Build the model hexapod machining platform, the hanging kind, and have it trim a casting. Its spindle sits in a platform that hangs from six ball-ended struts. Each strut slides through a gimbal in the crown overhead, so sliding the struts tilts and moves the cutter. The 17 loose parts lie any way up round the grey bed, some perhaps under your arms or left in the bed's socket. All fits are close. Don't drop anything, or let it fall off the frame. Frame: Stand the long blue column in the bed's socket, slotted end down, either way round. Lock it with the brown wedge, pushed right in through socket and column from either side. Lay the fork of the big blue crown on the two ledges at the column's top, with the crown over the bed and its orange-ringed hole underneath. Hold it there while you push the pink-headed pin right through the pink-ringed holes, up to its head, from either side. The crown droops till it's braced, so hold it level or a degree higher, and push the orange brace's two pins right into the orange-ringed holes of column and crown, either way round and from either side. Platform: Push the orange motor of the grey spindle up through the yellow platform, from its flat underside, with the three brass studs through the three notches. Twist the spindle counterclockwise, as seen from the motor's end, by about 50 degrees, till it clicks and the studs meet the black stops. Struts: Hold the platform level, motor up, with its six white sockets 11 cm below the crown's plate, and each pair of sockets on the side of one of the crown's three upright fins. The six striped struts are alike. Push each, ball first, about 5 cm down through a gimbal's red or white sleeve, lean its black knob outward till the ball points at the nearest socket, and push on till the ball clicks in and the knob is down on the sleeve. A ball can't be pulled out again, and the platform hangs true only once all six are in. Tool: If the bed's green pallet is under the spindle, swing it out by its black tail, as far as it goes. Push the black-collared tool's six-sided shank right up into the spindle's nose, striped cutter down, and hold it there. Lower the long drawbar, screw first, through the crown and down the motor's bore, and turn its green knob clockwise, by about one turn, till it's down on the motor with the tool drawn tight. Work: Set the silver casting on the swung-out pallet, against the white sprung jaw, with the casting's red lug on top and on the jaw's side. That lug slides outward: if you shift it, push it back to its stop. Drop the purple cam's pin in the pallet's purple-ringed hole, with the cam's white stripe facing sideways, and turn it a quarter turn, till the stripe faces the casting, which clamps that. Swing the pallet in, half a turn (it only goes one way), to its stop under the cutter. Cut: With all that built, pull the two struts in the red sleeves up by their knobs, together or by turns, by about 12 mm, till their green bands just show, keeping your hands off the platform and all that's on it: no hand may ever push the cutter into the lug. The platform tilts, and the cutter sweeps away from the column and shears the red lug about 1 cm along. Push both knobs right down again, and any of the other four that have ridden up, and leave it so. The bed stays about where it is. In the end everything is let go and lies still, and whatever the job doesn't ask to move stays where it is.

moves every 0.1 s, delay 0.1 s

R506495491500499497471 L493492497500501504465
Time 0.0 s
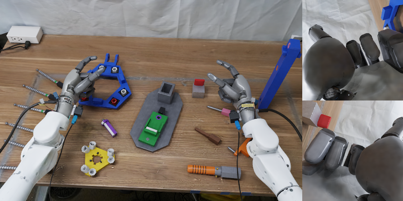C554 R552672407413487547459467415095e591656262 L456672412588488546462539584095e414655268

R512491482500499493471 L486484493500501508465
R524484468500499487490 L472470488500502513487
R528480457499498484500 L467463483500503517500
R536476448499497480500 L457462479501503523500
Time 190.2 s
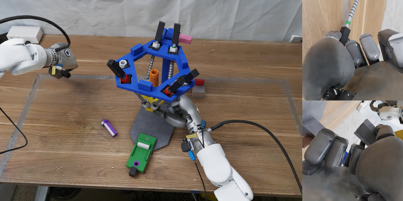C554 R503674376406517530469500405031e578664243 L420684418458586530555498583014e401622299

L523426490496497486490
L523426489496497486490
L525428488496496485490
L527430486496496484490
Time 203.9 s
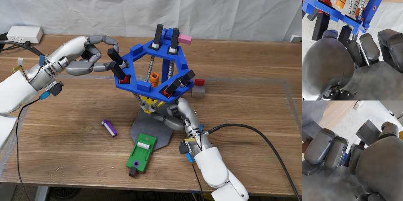C554 R502679377405511529471503404054e576664248 L475629378594533499510475596027e404649266

hold
R511499497 L491493500
R522499494 L483487500
R542502491500501495500 L466495496497493502500
R554504488499500491500 L455507490494486504500
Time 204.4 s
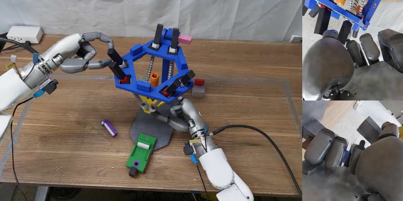C554 R507678375405511529472503404054e580663246 L471626377595532500509476597027e402648263

R564506488496500483500 L448523481491481505516
R566508489494500476500 L447534477490478506516
R566506489495500473500 L446540475489476506508
R564506489495500472500 L446538474489476506500
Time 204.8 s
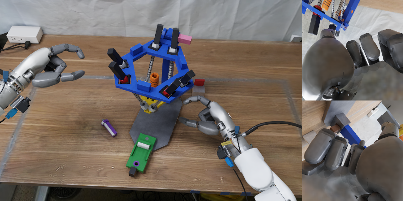C554 R534681370412540526473504404054e598654237 L447636372588541525478488597042e397645239

R563507489494500471500 L446537473488477505500e505485436
R563505489494499472500 L446535474488477505500e507484444
R562505490494499472500 L447536475489477506500
R563506491494499472500 L448535475489477506500
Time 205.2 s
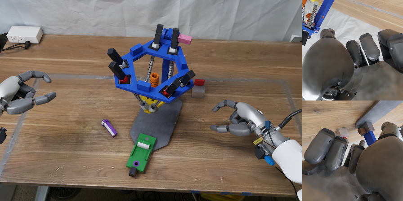C554 R555684366431569521475504403054e612642232 L427649364575551543451499587042e398641218

R561506490494499472500 L449535476489477505500
R562506490494499472500 L449534477489477505500
R561506490494499472500e521460502 L450535477489477505500
R561506491494499472500e517464503 L450534478489477505500
